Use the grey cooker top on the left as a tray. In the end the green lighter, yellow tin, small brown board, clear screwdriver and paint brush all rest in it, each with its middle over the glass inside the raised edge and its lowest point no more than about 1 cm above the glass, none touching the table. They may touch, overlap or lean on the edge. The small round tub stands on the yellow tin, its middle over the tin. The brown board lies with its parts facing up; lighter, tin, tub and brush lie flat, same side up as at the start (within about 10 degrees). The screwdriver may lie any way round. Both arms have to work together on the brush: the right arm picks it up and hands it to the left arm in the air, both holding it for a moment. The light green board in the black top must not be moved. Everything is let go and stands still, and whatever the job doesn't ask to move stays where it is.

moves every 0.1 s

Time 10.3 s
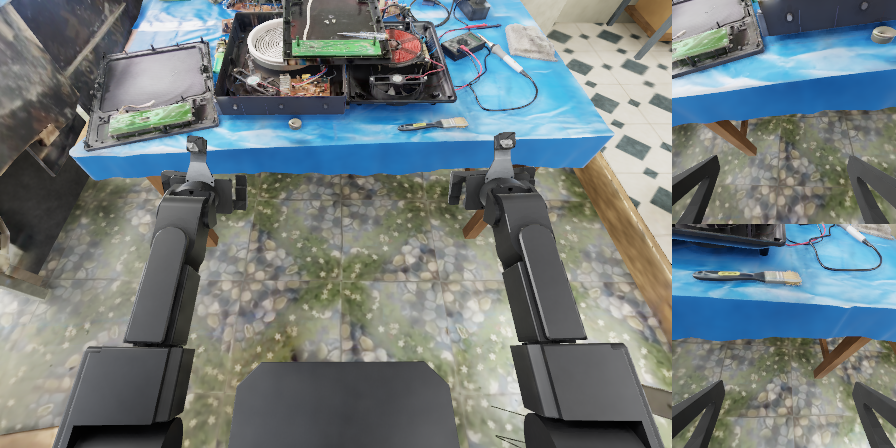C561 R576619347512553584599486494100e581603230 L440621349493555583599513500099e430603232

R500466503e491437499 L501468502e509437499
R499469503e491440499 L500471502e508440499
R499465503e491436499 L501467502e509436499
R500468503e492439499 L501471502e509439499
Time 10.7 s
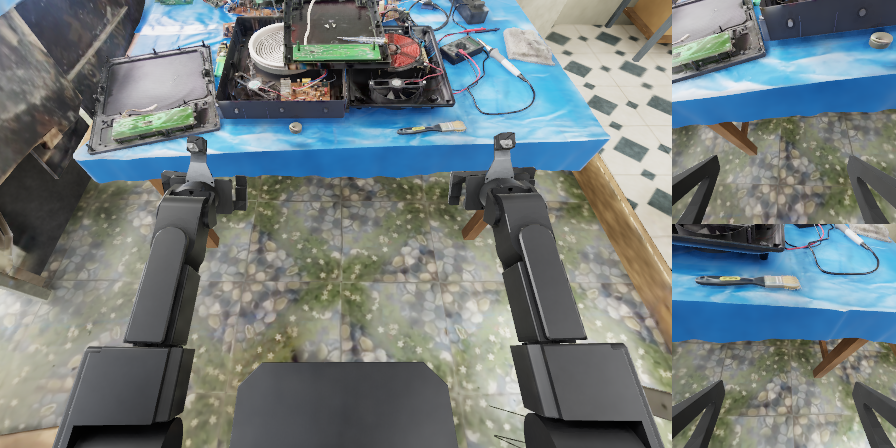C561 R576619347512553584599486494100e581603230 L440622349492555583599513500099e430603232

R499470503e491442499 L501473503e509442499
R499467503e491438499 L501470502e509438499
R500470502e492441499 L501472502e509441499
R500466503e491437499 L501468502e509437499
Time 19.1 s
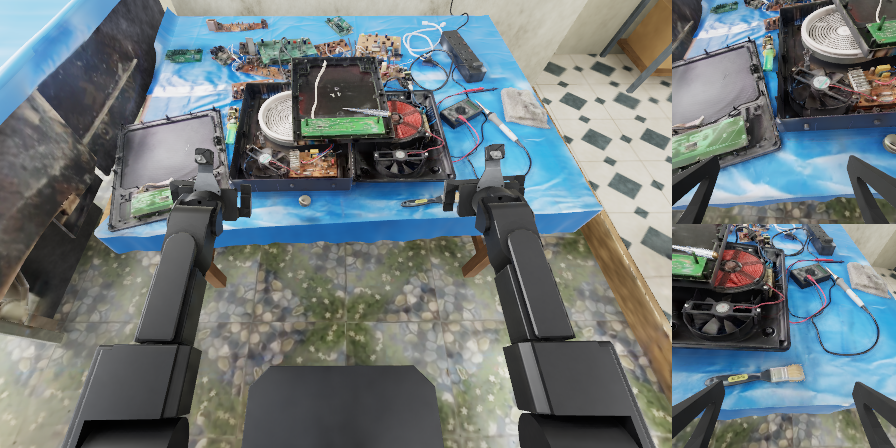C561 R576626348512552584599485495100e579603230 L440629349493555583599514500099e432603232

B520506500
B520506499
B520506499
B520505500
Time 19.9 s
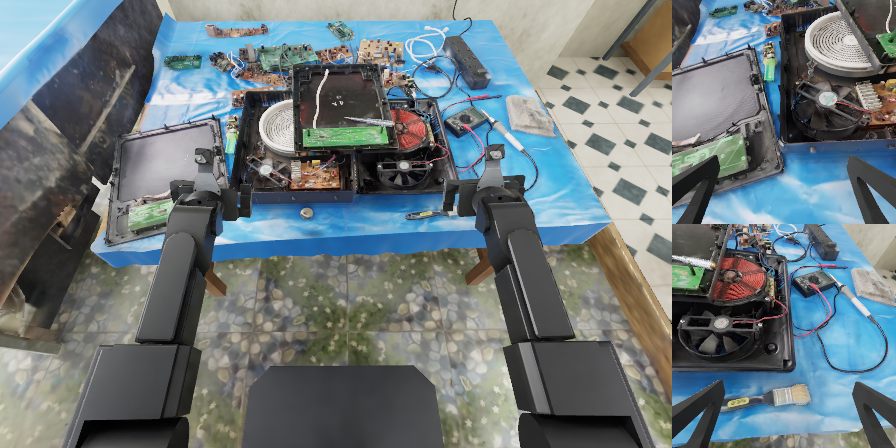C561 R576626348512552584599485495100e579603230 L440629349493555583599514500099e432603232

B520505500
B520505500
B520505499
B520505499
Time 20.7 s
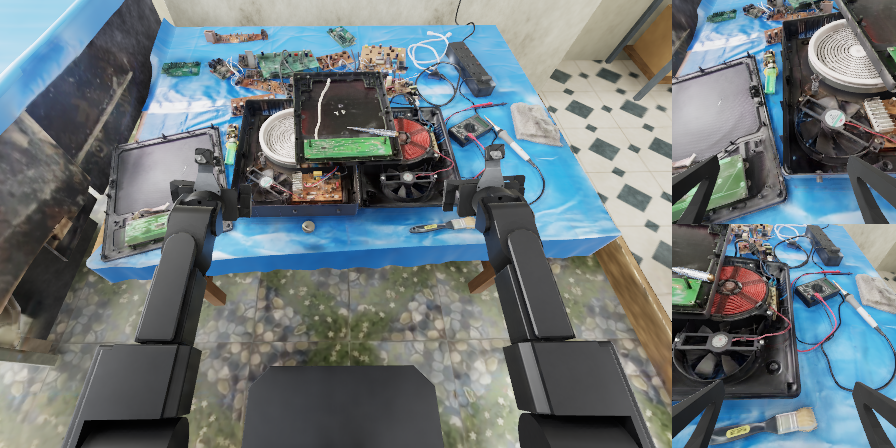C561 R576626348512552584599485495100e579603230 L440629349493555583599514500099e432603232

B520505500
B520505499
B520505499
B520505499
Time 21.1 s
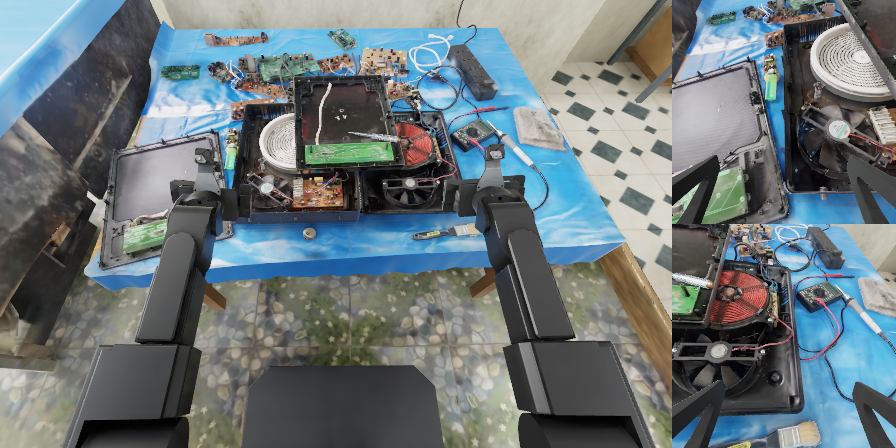C561 R576626348512552584599485495100e579603230 L440629349493555583599514500099e432603232

B520505499
B520505500
B520505500
B520505499
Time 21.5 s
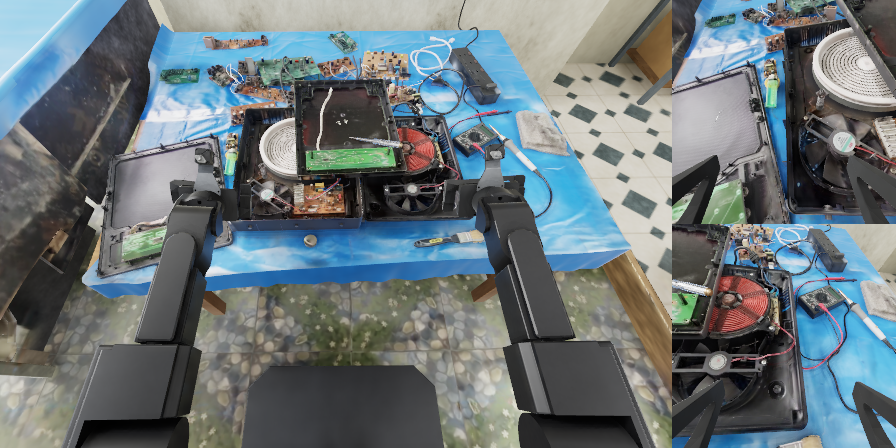C561 R576626348512552584599485495100e579603230 L440629349493555583599514500099e432603232

B520505499
B519505499
B519505499
B519505499
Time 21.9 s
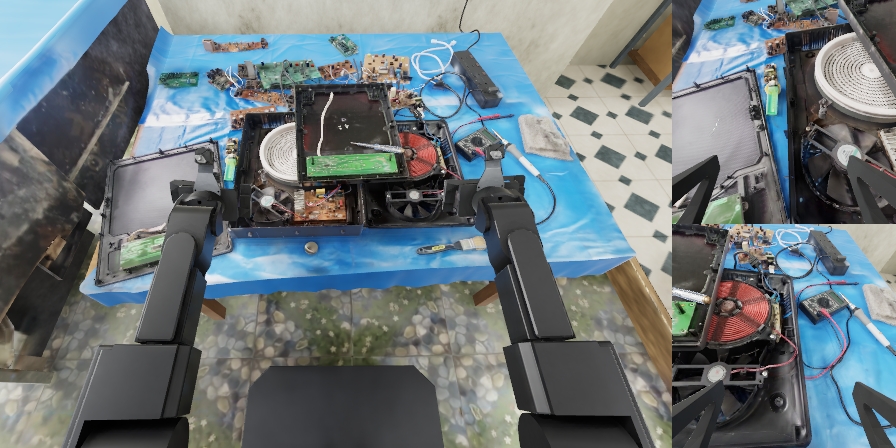C561 R576626348512552584599485495100e579603230 L440629349493555583599514500099e432603232

B520505500
B520505500
B520506499
B520506499
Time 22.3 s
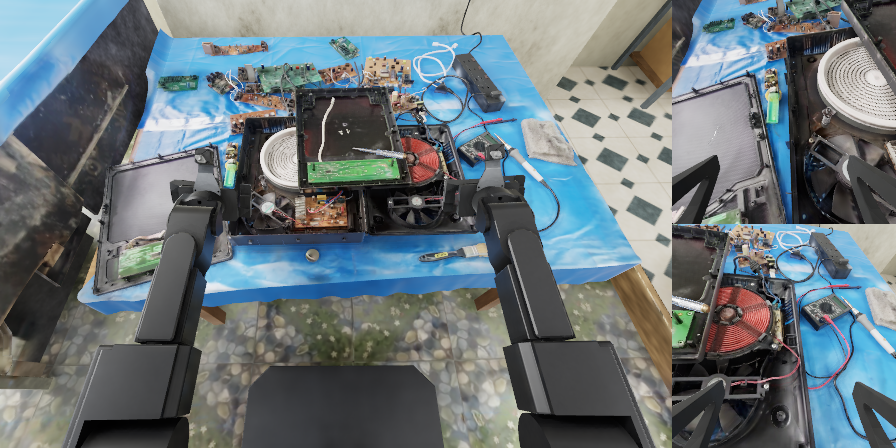C561 R576626348512552584599485495100e579603230 L440629349493555583599514500099e432603232

B520506499
B520505500
B520505499
B520505499
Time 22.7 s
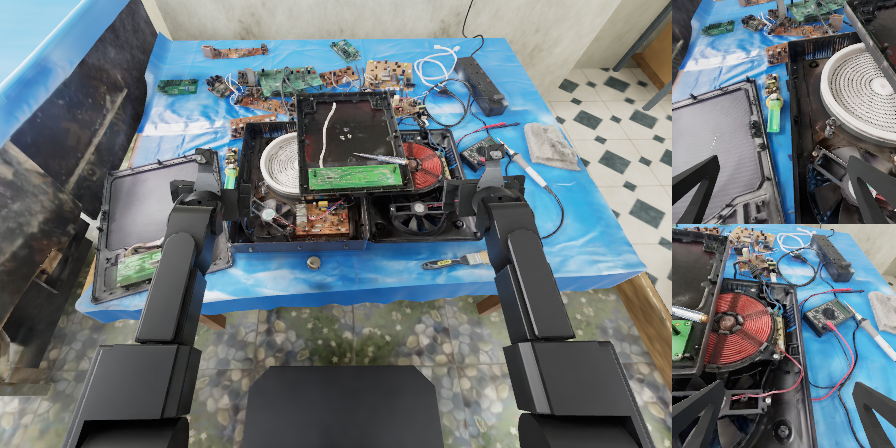C561 R576626348512552584599485495100e579603230 L440629349493555583599514500099e432603232

B520505499
B520505499
B520505499
B520505500
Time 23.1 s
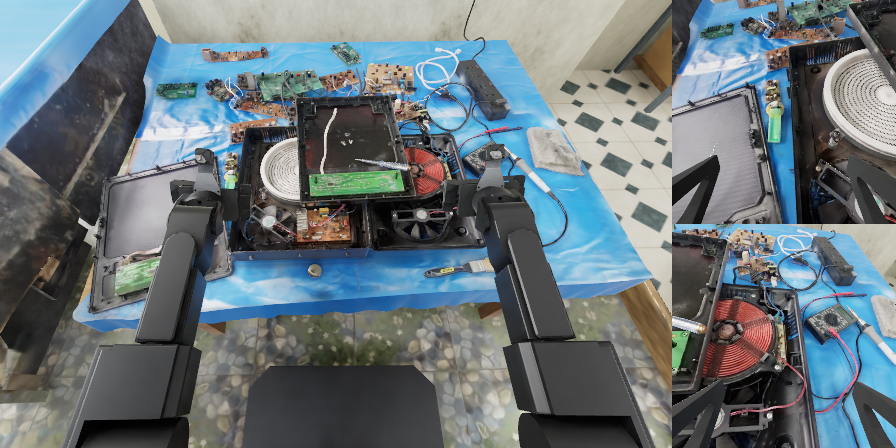C561 R576626348512552584599485495100e579603230 L440629349493555583599514500099e432603232

B520505500
B520505499
B520505499
B520505499
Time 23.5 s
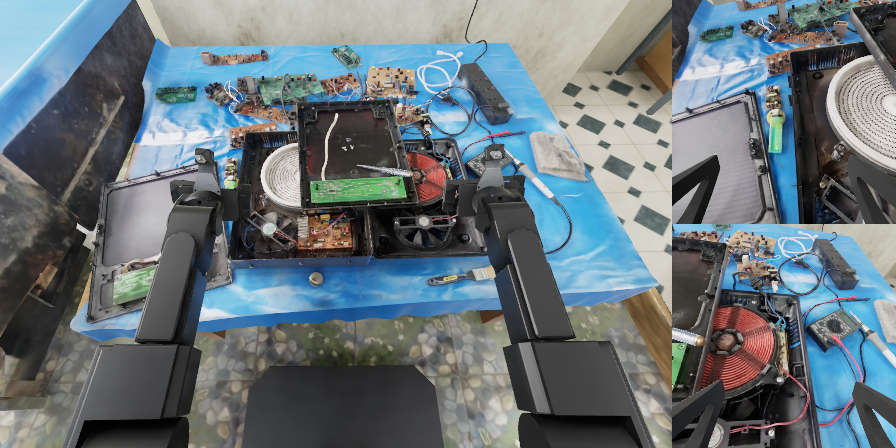C561 R576626348512552584599485495100e579603230 L440629349493555583599514500099e432603232

B520505499
B520505499
B520505500
B520505500
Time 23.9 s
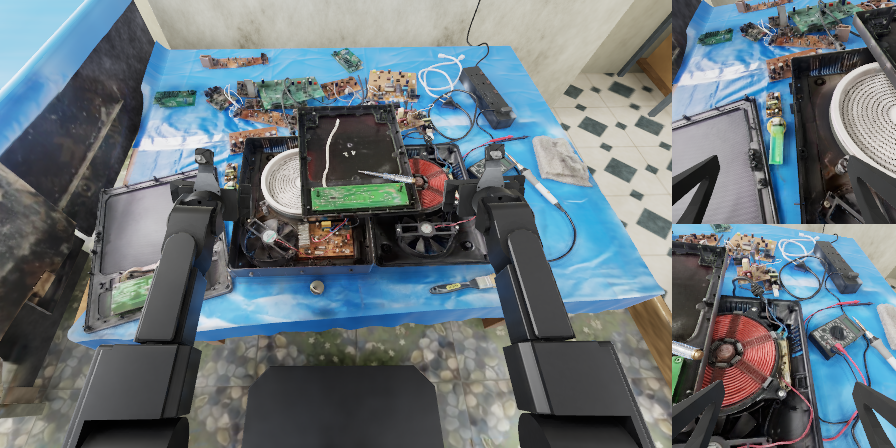C561 R576626348512552584599485495100e579603230 L440629349493555583599514500099e432603232

B520505499
B520505499
B520505499
B520505499
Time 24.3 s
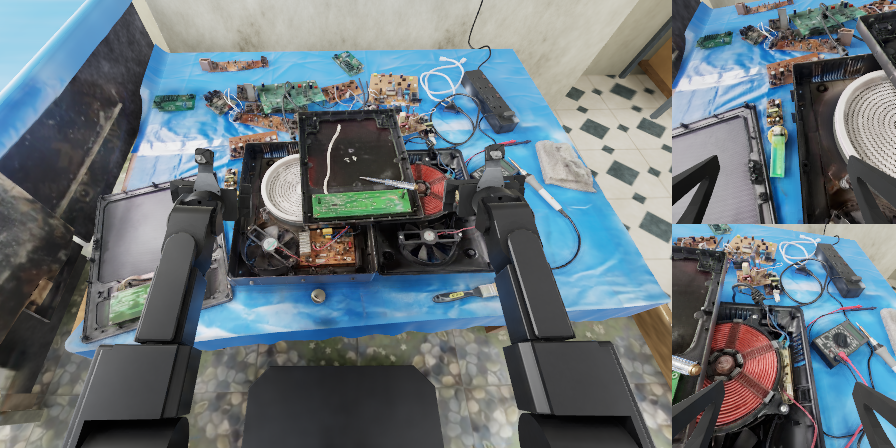C561 R576626348512552584599485495100e579603230 L440629349493555583599514500099e432603232

B520505499
B520505500
B519505500
B519505499
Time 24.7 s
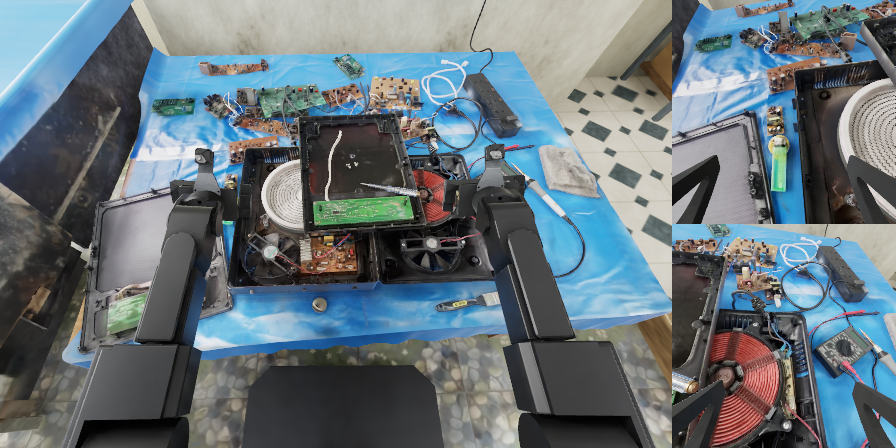C561 R576626348512552584599485495100e579603230 L440629349493555583599514500099e432603232

B519505499
B520505499
B520506499
B520506499
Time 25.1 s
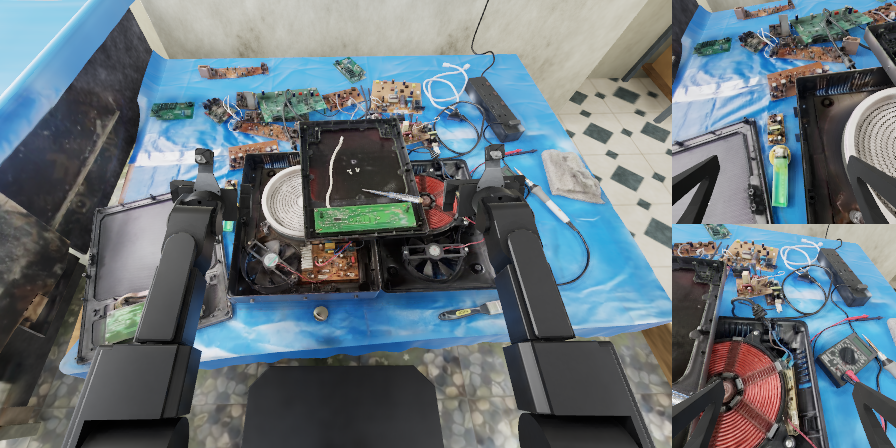C561 R576626348512552584599485495100e579603230 L440629349493555583599514500099e432603232

B520506499
B520505500
B520505500
B520505499
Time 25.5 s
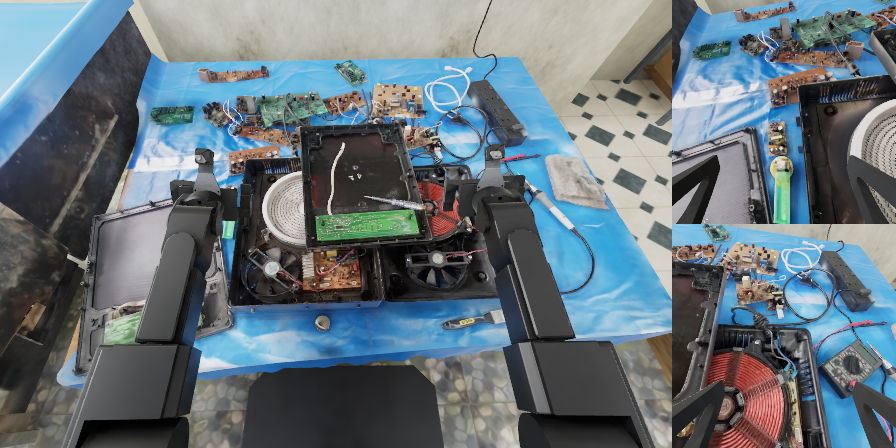C561 R576626348512552584599485495100e579603230 L440629349493555583599514500099e432603232

B520505499
B520505499
B520505499
B520505499
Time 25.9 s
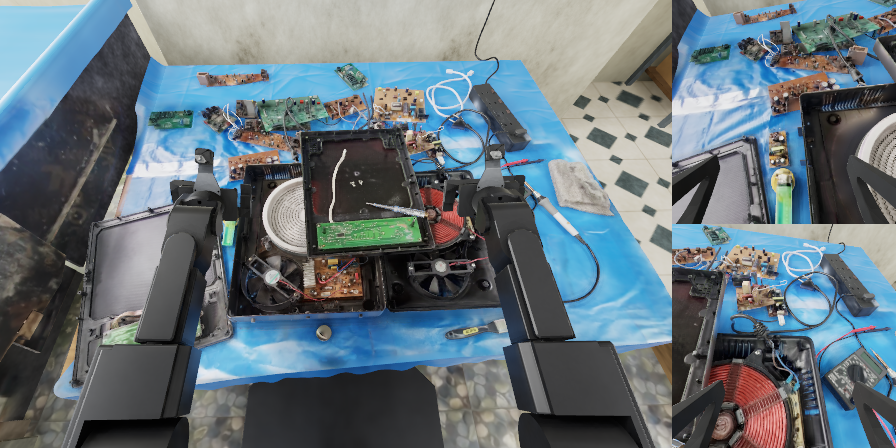C561 R576626348512552584599485495100e579603230 L440629349493555583599514500099e432603232

B520505500
B520505500
B520505499
B520505499
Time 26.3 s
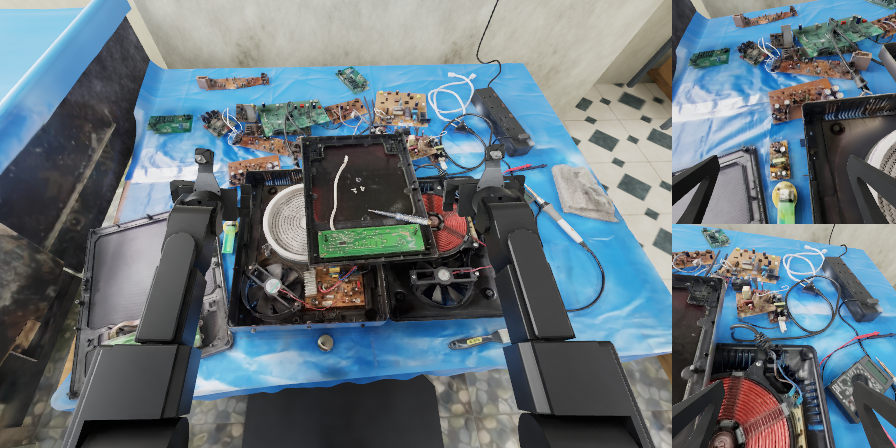C561 R576626348512552584599485495100e579603230 L440629349493555583599514500099e432603232

B520505499
B520505499
B520505499
B520505499
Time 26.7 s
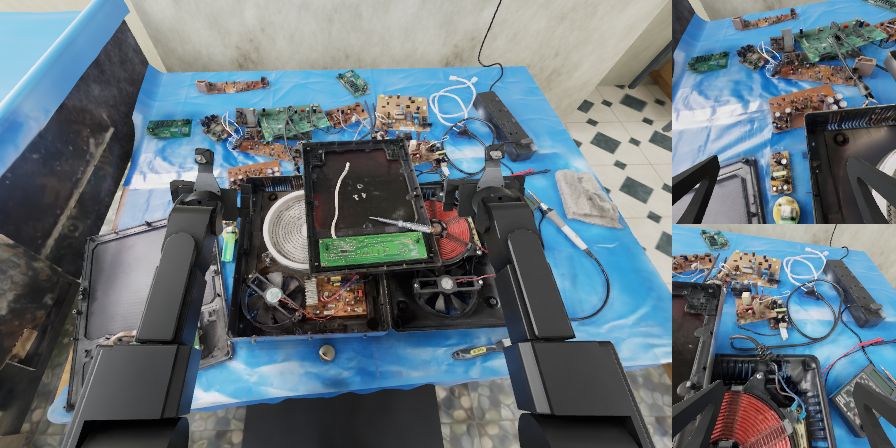C561 R576626348512552584599485495100e579603230 L440629349493555583599514500099e432603232

B520505500
B520505500
B520505499
B520505499
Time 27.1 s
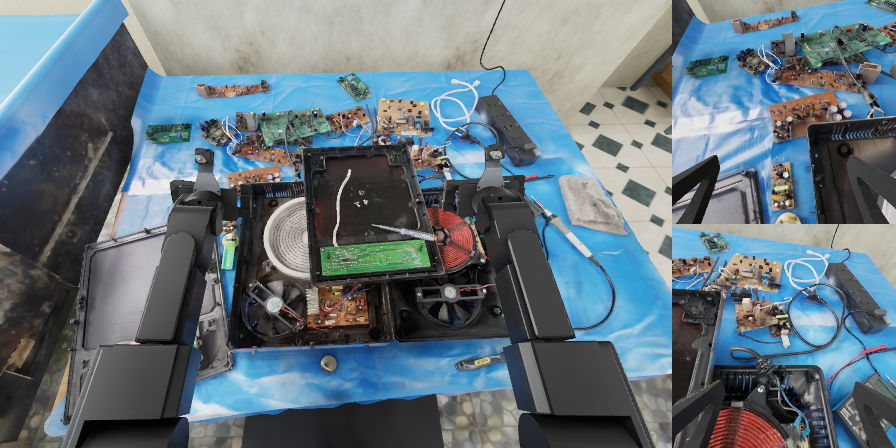C561 R576626348512552584599485495100e579603230 L440629349493555583599514500099e432603232

B520505499
B520505499
B520506500
B519506499
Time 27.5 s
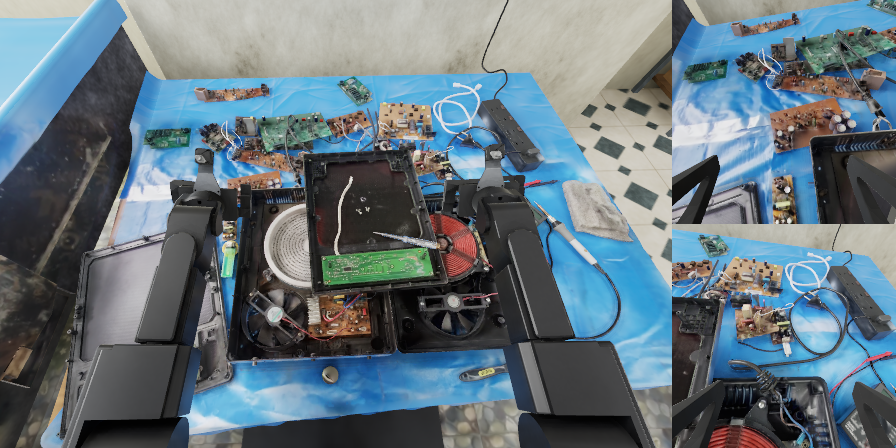C561 R576626348512552584599485495100e579603230 L440629349493555583599514500099e432603232

B519506499
B515504500
B510503500
B506502500
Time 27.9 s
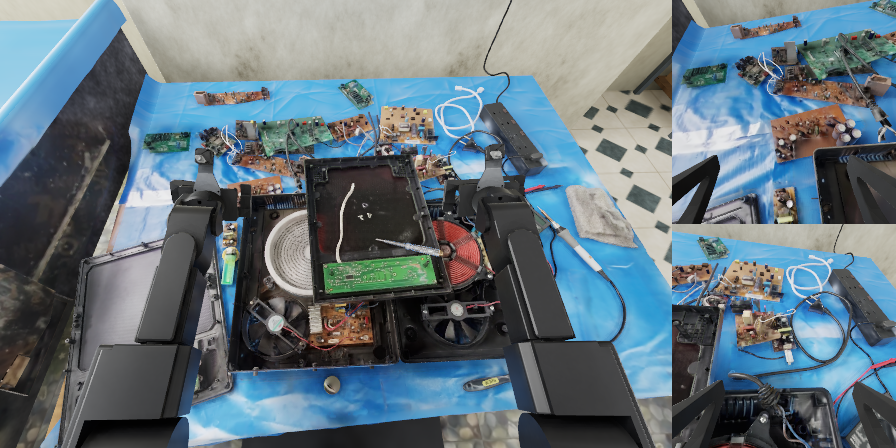C561 R576626348512552584599485495100e579603230 L440629349493555583599514500099e432603232

hold
hold
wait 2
L497501492497510504500
L495503484494520507500
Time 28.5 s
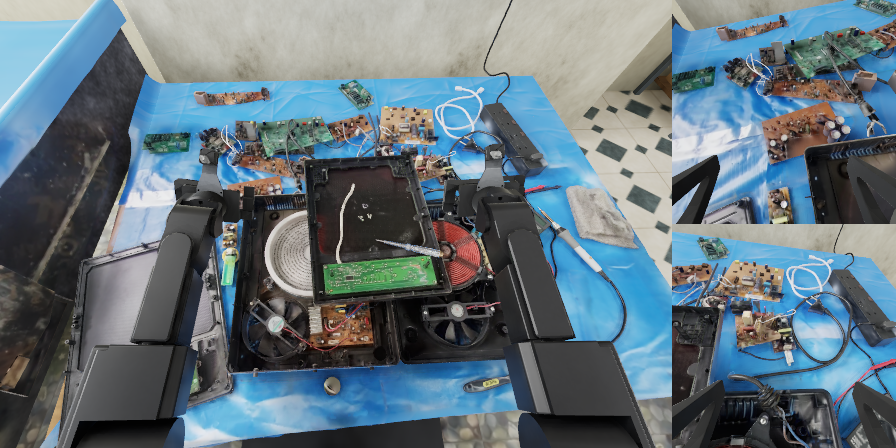C561 R576626348512552584599485495100e579603230 L442629348501556583598515489099e428602232

L483505474492526512500
L483506470491530514500
L488507470490532514500
L488507471490531513500
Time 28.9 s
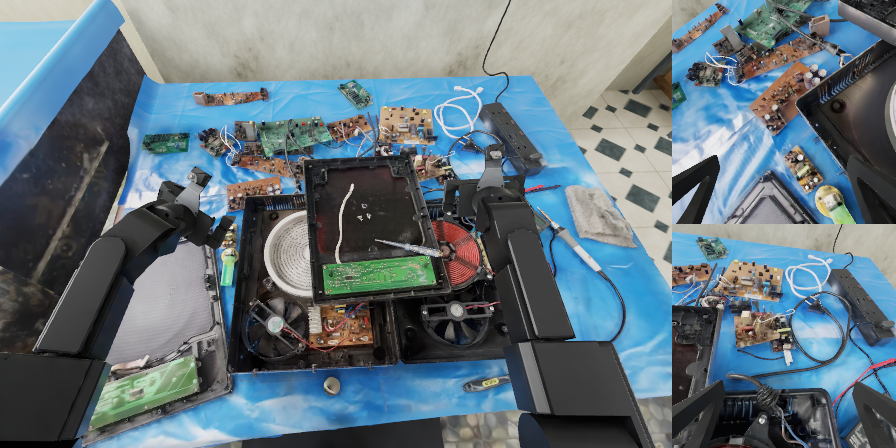C561 R576626348512552584599485495100e579603230 L437632338522567571583525451099e407592230

L488507471490531513500
L487507472490531513500
L486505476491531513500
L484506477491531513500
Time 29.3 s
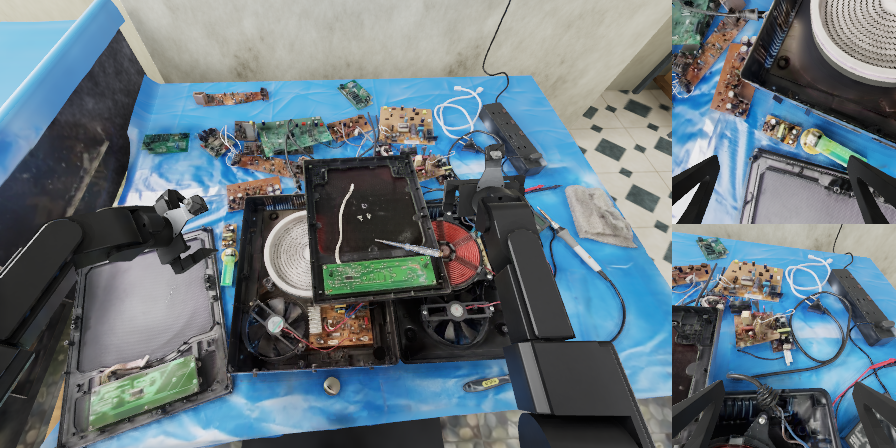C561 R576626348512552584599485495100e579603230 L434635324539581543539527412099e389576236

L486511476490531513500
L487515476490531514500
L497524483492524510500
L503532490494516507500
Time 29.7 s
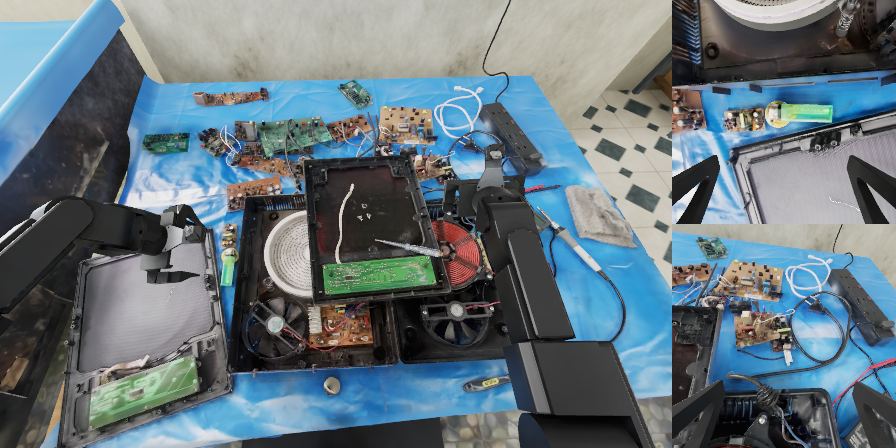C561 R576626348512552584599485495100e579603230 L430642316536591518497521402099e384568247

L508533494495508504500
L515529499497502500500
L511516502
L503505500
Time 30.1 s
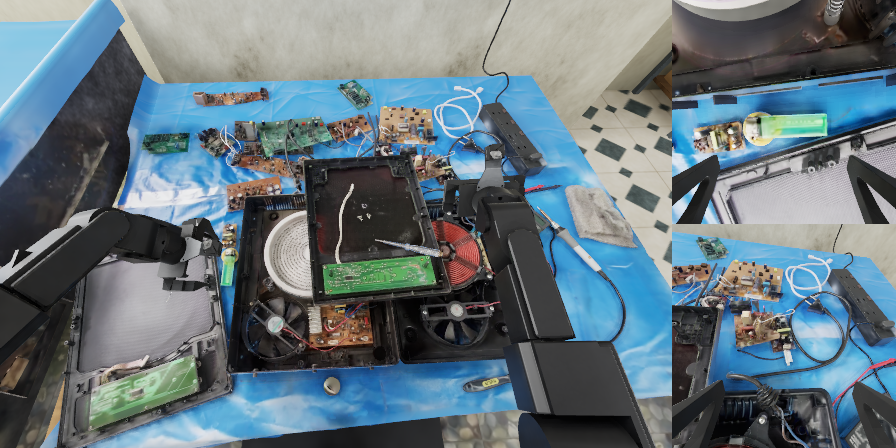C561 R576626348512552584599485495100e579603230 L433652315536592514493517402099e388570251

L499499502
L499499502
L499499502
hold
hold
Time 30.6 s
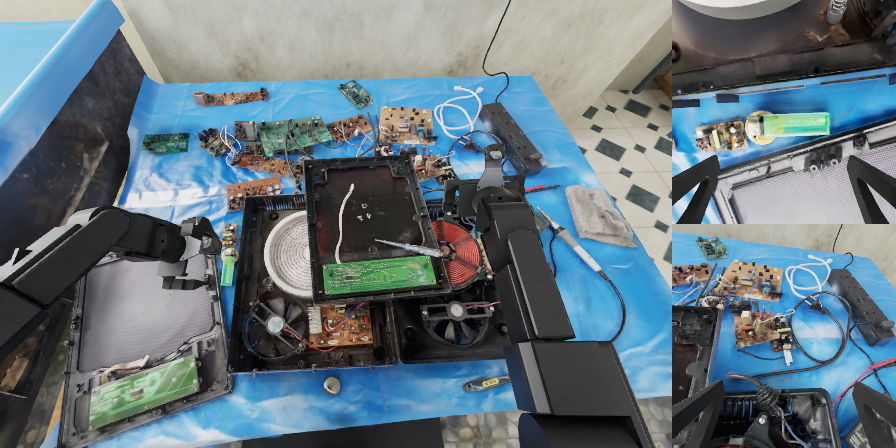C561 R576626348512552584599485495100e579603230 L433652315536592514493517402099e388570251

hold
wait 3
L502501500
L505503499
L507504499
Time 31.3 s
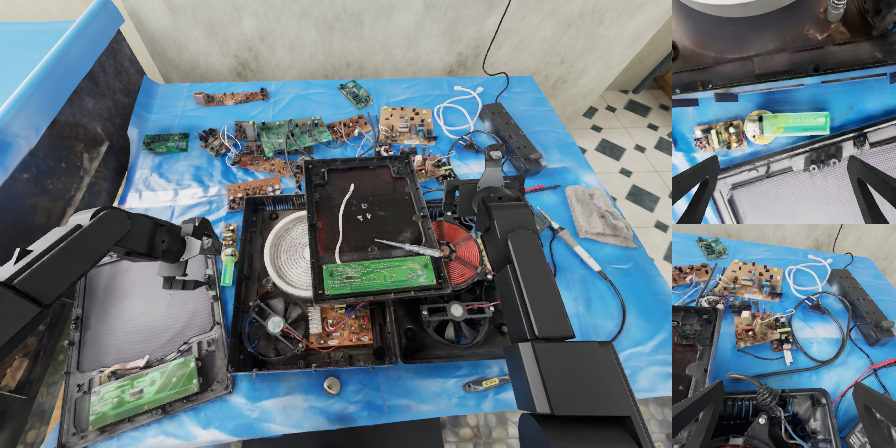C561 R576626348512552584599485495100e579603230 L433652315535592514493517402099e388570252

L510505498500499499500
L510506497
L509505497
L508507496
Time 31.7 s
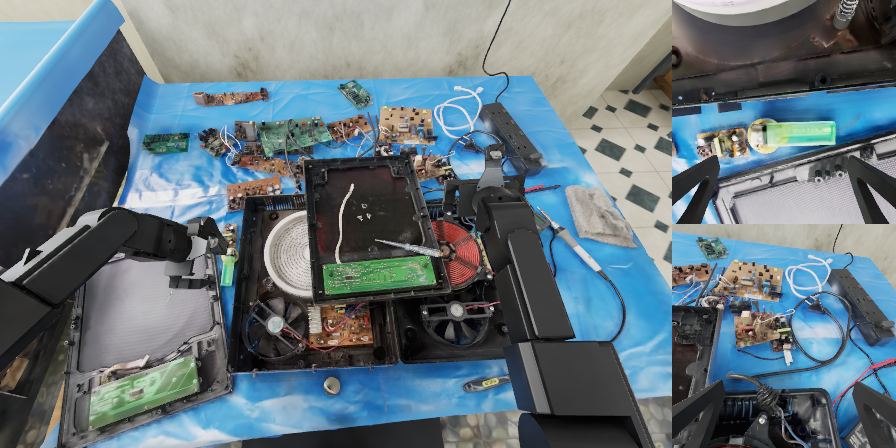C561 R576626348512552584599485495100e579603230 L436653316536592515494518402099e389572252

L508508495499498500500
L508508494
L510508493
L508508496
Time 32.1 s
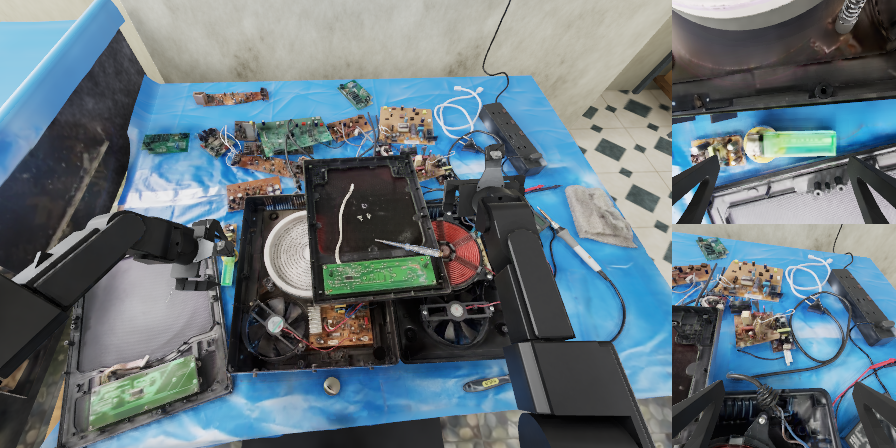C561 R576626348512552584599485495100e579603230 L438655316535593515494518402099e391573252

L507508495
L506508496
L506509496
L506509495
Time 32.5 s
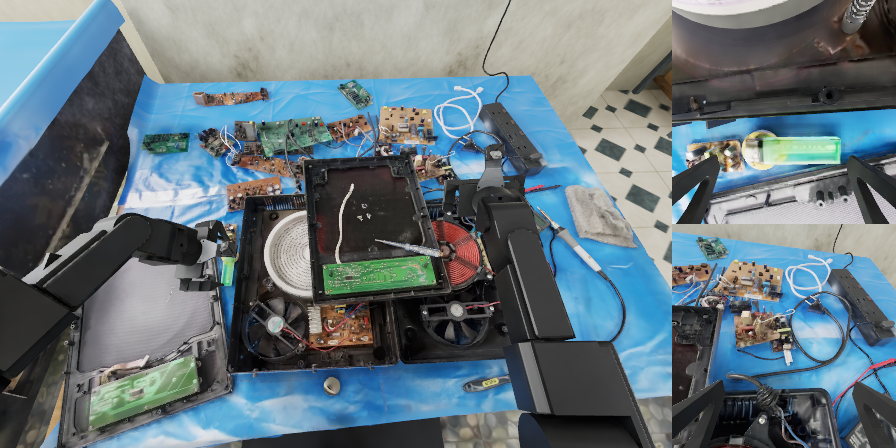C561 R576626348512552584599485495100e579603230 L438657316534593516495518402099e392575252

L507508496
L507508497
L506508497
L506508496
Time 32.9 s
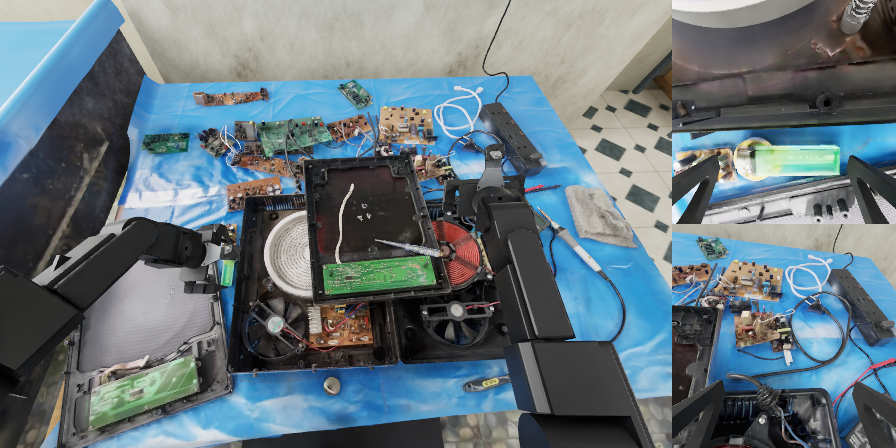C561 R576626348512552584599485495100e579603230 L439660316534593515495518402099e393576253

L506508498
L507507499
L507506499
L505505501
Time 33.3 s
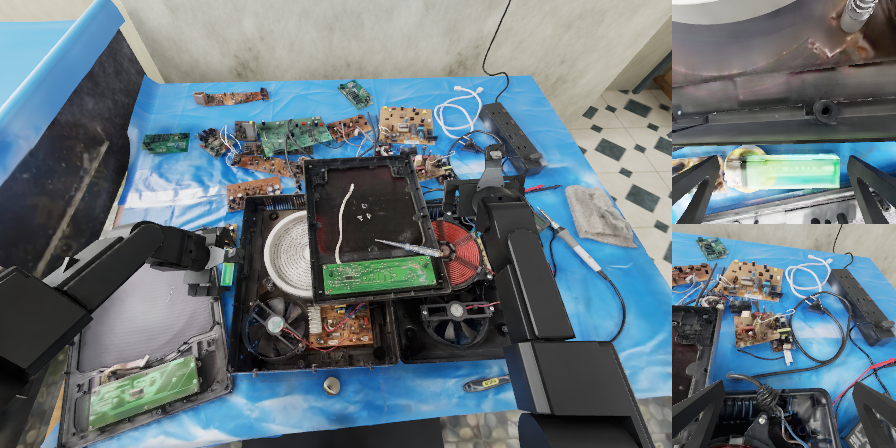C561 R576626348512552584599485495100e579603230 L440663315535593514495517402099e395577254

L505505501
L506505501
L500500500
L500500500
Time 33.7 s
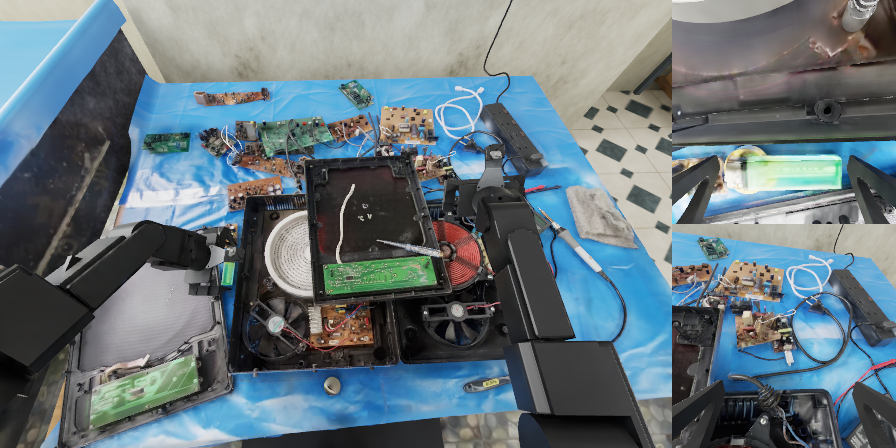C561 R576626348512552584599485495100e579603230 L441663316536592514495517402099e395577254

L500499499
hold
L500499499500500500467
L500500499500500500467
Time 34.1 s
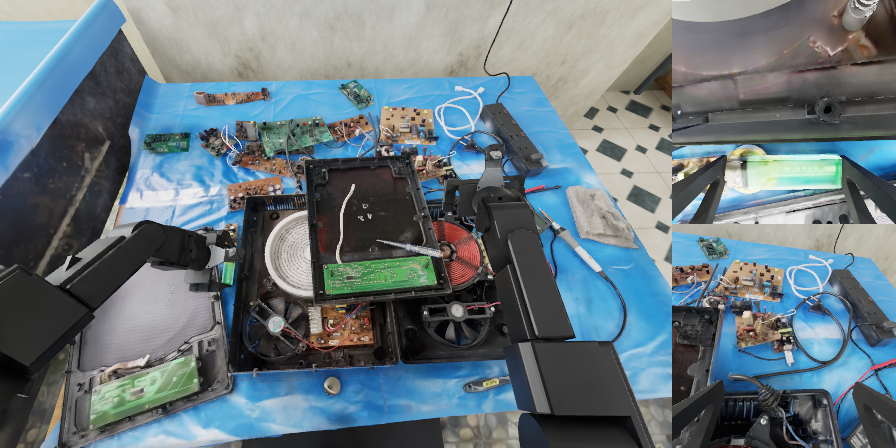C561 R576626348512552584599485495100e579603230 L440663316535592514495517402083e395577254

L501499499500500500481
L500500499500500500485
L500499499500500500485
L500499499500500500485
L502490499
L503481498
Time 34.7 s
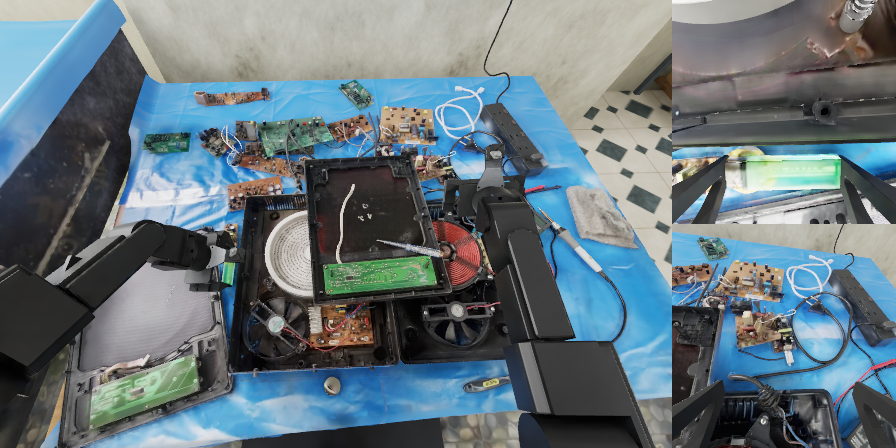C561 R576626348512552584599485495100e579603230 L441662315535593513495516401082e394576254

L500466500
L492458499
L466469495499495500490
L445481493497491499490
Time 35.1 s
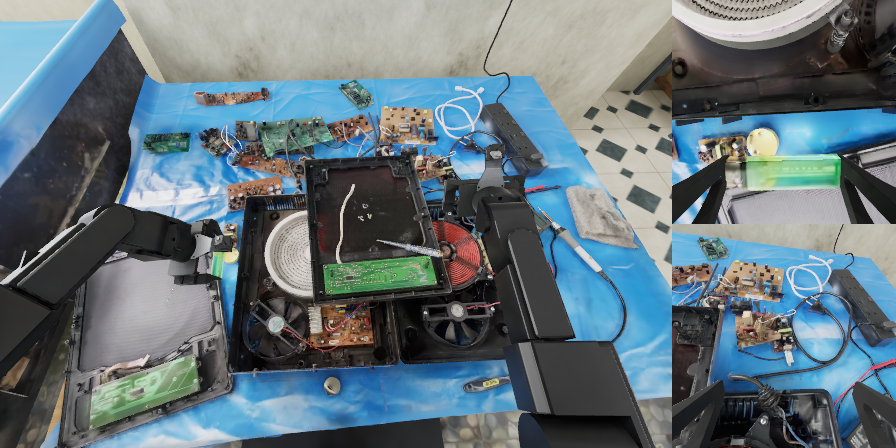C561 R576626348512552584599485495100e579603230 L436649314537592514498515401082e389572250

L427495488494487501490
L422502485493485502490
L425504485493485501490
L426504485492486500490
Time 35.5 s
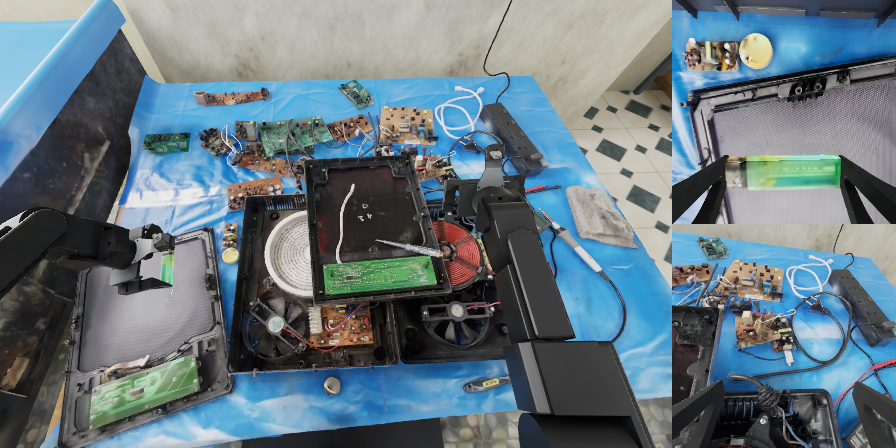C561 R576626348512552584599485495100e579603230 L413649311535593512513508401082e381564245

L429508487493487501490
L433512491494487502490
L460522494496492502490
L480531496497496502490
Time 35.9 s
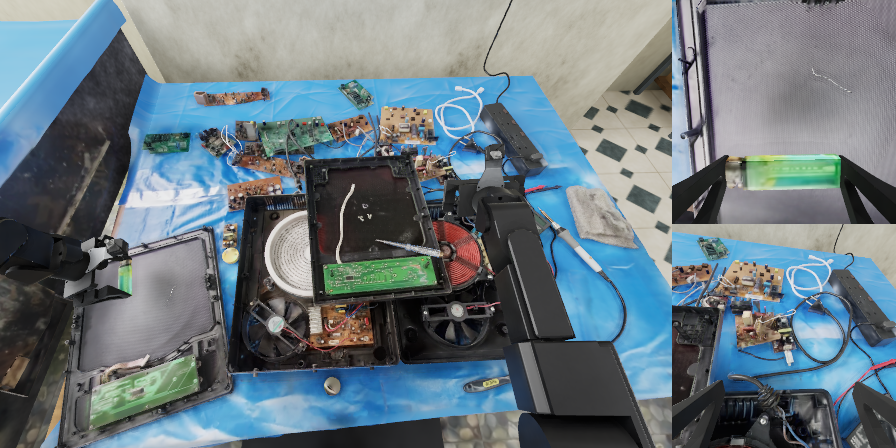C561 R576626348512552584599485495100e579603230 L388655307532594510527501404082e379559248

L499528497
L507522500
L501509500
L498502501
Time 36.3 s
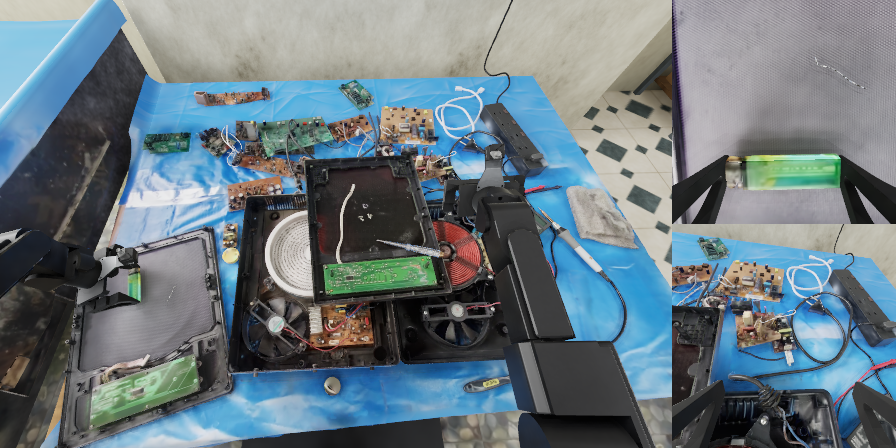C561 R576626348512552584599485495100e579603230 L389662306533594508528499404082e383563253

hold
hold
L501499502
L501499502
L501499502
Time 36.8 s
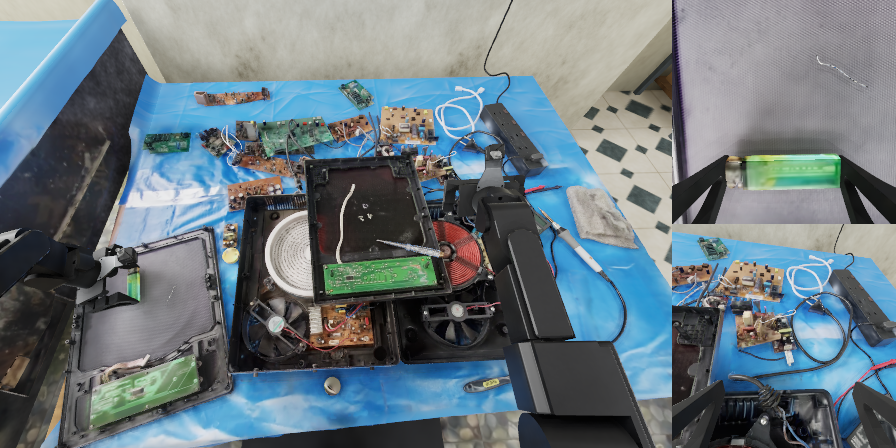C561 R576626348512552584599485495100e579603230 L388662306533594508528499404082e383562253

hold
hold
hold
hold
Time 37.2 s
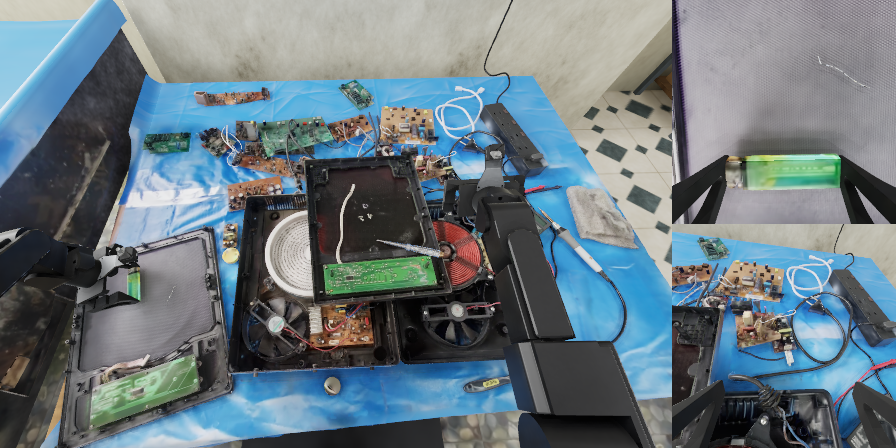C561 R576626348512552584599485495100e579603230 L389662306533594509528499404082e383562253

hold
hold
L500499500500500500516
L500499500500500500516
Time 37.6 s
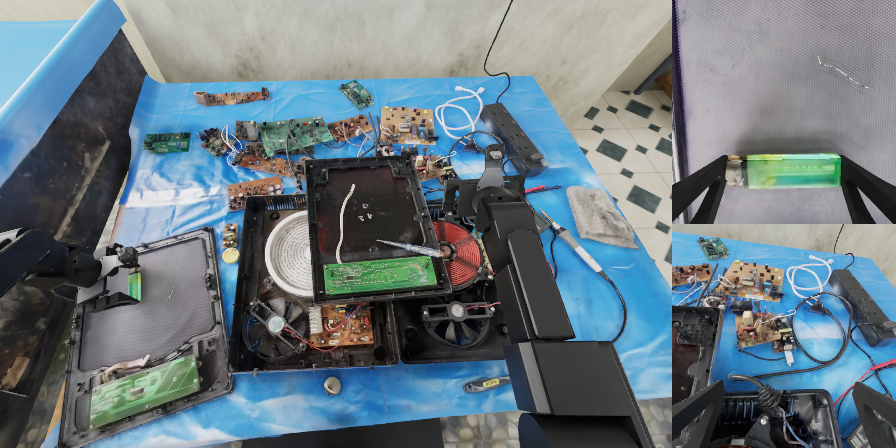C561 R576626348512552584599485495100e579603230 L389662306533594508528499404089e383563253

L500499500500500500512
hold
hold
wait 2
L501487500
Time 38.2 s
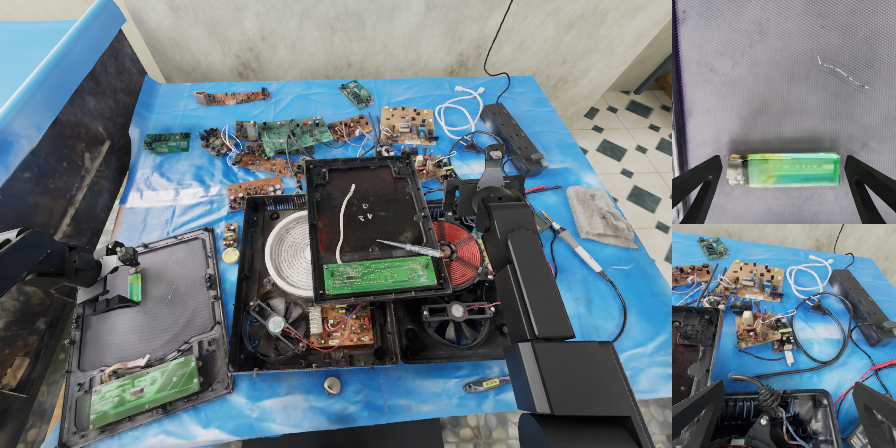C561 R576626348512552584599485495100e579603230 L389662306533594508528499404096e383563253

L502475500
L519463511503503499489
L529461513502504501489
L553474521503507499478
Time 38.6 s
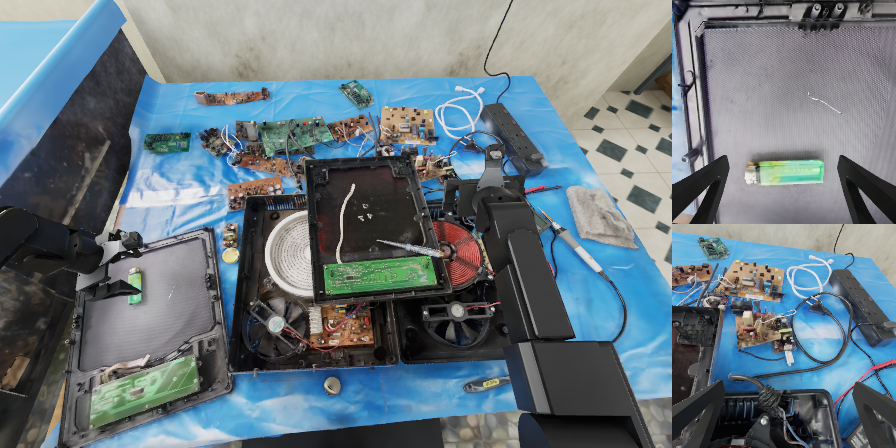C561 R576626348512552584599485495100e579603230 L397651309531595506526498403080e381562249

L565488524503509498484
L576496524502509496476
L574493529503509496484
L560496529503506497482
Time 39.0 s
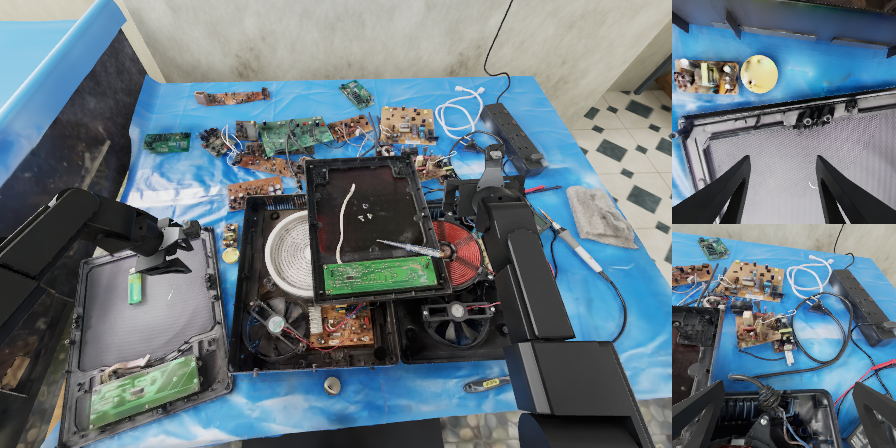C561 R576626348512552584599485495100e579603230 L424651317533594502513498401048e390571255

L552505524503504498490
L534517511501503499495e518507519
L517524501e512502515
L498516496498500502500
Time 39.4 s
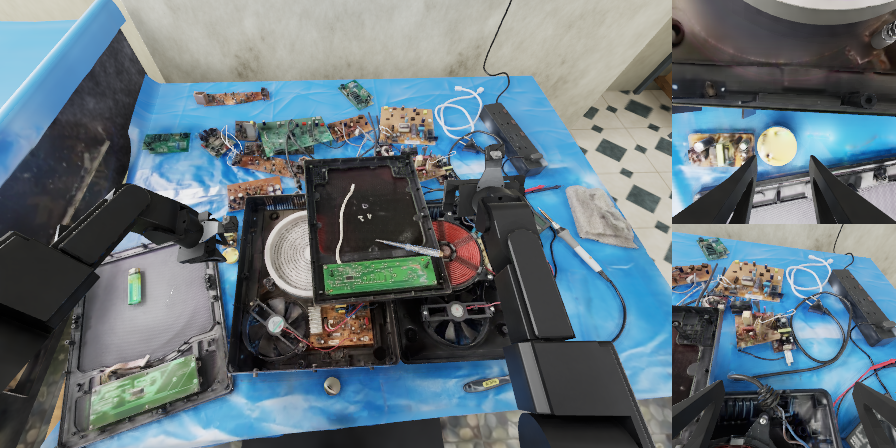C561 R576626348512552584599485495100e579603230 L437657322534594503509500400040e397575261

L496505497
hold
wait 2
L503502501
L504506502500499500500
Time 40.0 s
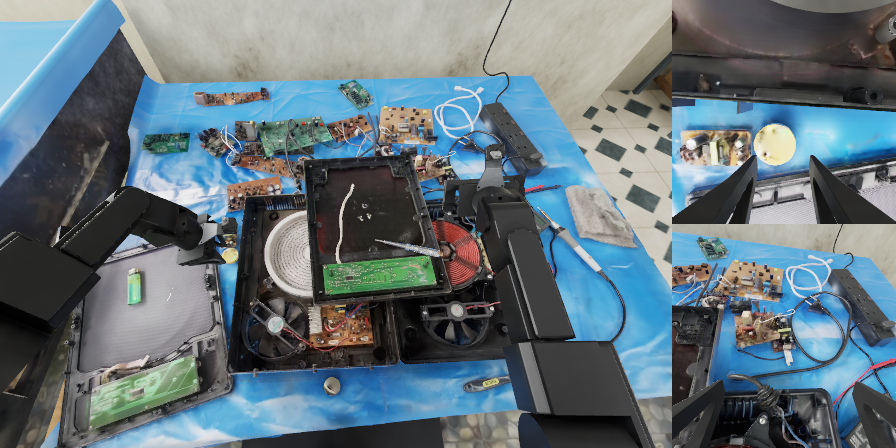C561 R576626348512552584599485495100e579603230 L437658321535594503510499401040e398575262

L505507502
L504506502499499500500
L501505502
L500503502
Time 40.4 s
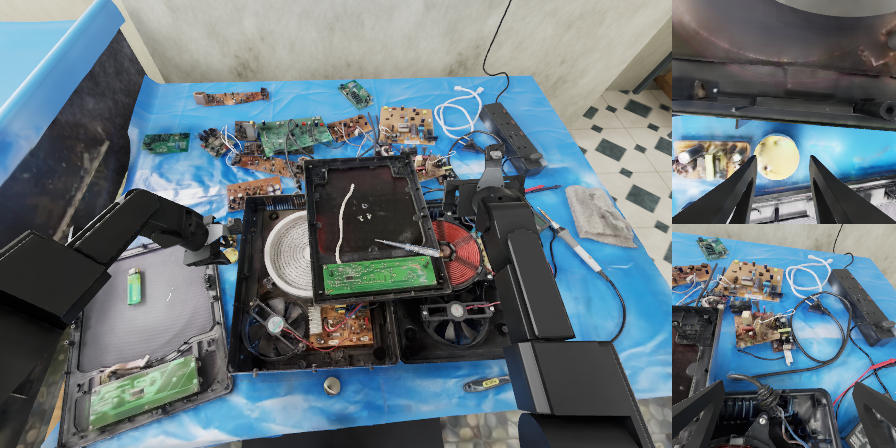C561 R576626348512552584599485495100e579603230 L439660322535594503512499401040e400576263

L500503500
L501503500
L501502500
L501502501
